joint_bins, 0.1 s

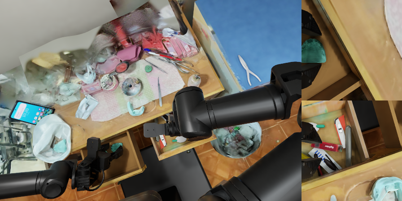R joints 99 -103 -69 -150 -75 64 -14, 206 -216 -9, 7 15 -99, 95 -30 2, 32. L joints 95 132 39 -138 106 1 60, 214 97 -69, 24 -14 -96, -50 -87 0, 60. Camera 178 -237 769, 22 9 -97, -36 -92 -16

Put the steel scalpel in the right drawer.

126 127 125 128 119 130 122 79 126 127 128 126 129 129 129 143
